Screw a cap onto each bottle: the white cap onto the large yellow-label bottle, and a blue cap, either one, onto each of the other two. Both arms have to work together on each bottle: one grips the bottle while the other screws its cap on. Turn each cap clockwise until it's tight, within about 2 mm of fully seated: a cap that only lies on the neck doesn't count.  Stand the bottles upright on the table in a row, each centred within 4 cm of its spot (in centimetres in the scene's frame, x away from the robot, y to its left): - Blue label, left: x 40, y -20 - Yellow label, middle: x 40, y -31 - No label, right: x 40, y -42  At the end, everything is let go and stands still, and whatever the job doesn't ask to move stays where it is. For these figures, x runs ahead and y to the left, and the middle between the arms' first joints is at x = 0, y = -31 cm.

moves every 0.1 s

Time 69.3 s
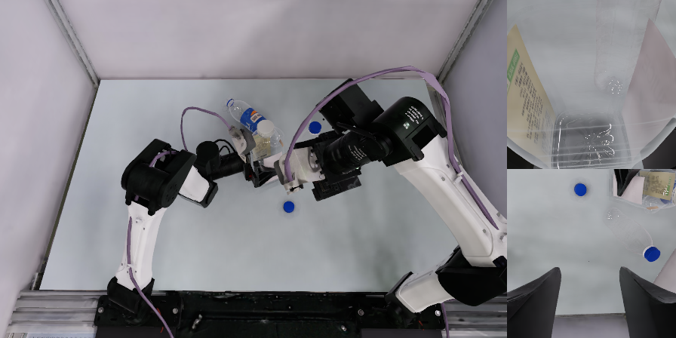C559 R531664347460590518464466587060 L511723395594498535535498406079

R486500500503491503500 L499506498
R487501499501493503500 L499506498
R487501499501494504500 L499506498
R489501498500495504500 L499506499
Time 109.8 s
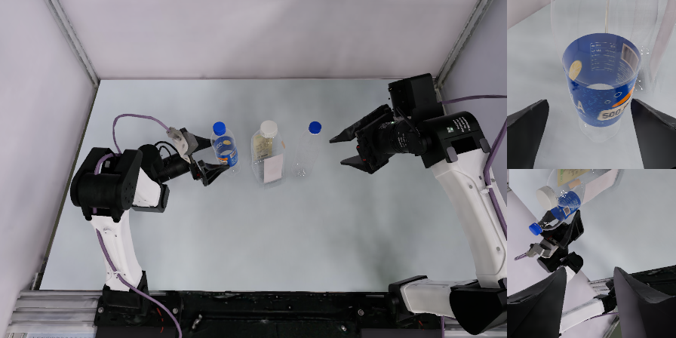C559 R539665361464578551546562437048 L475715394588496547547505412079

L468484474495503500500
L471477474495504500500
L474471474494505500500
L481469477492505500500
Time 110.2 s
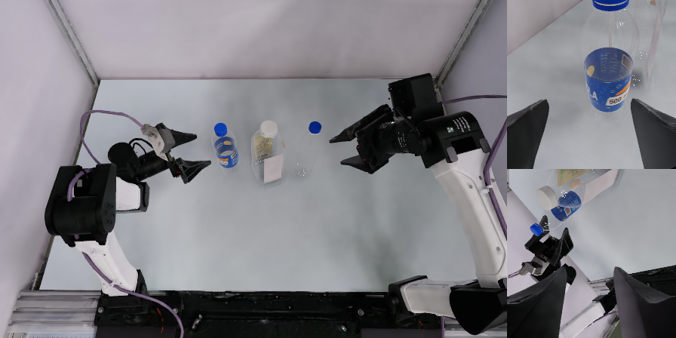C559 R539665361464578551546562437048 L462701389588494548548511413079

L486472478489505500500
L494490483487504499500
L499505490487504499500
L501516496488503499500
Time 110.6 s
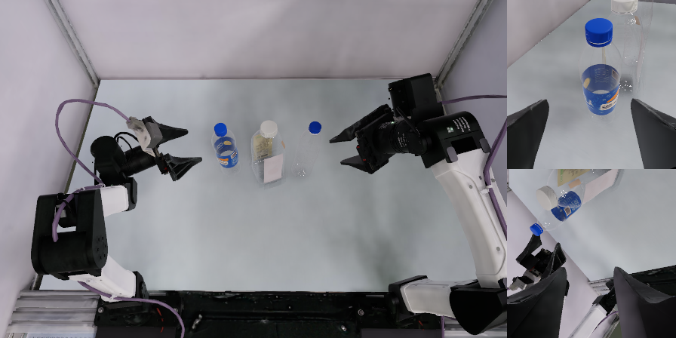C559 R539665361464578551546562437048 L460692385589495546546510412079

L501518499489503499500
L501515500492502499500
L500513500493502499500
L500512500494501499500
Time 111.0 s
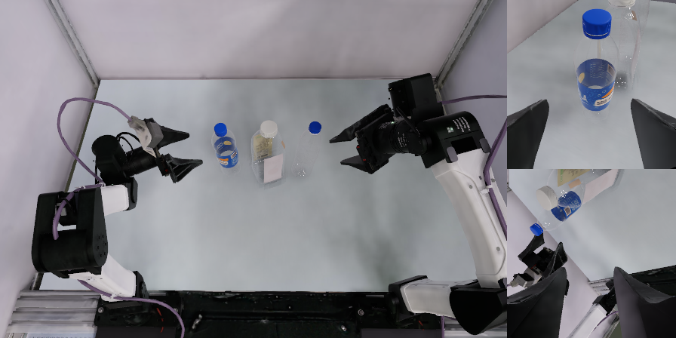C559 R539665361464578551546562437048 L460694385589497545545504411079

L500508500496501500500
L500503500
hold
hold
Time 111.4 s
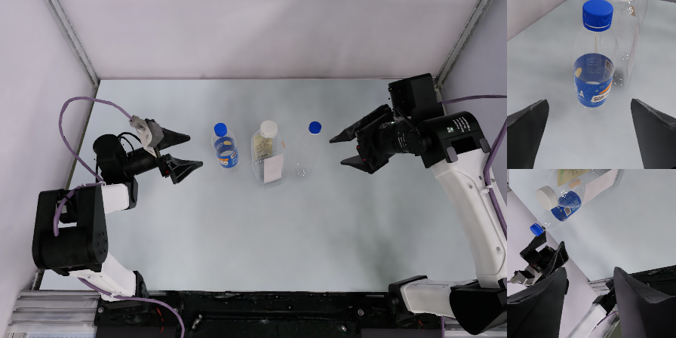C559 R539665361464578551546562437048 L460696385590498544544501410079

hold
hold
hold
hold
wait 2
